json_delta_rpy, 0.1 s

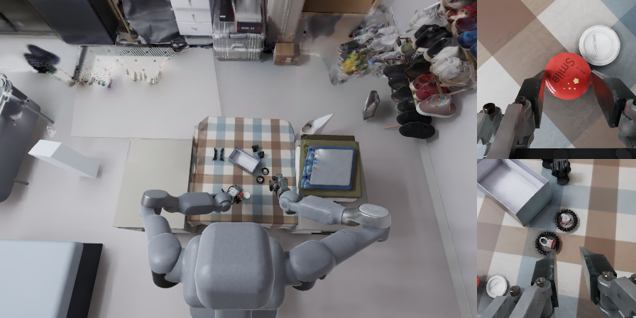R 428 -207 182, 55 15 -82, 26 -97 0, 25. L 368 -14 36, 34 -30 -89, -68 -74 -1, 42. Camera 63 1 1528, 34 0 -94, 3 -100 1

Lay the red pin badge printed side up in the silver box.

{"right": {"grip": 0.27}, "left": {"position": {"x": 0.5, "y": -0.9, "z": 3.3}, "grip": 0.36}}
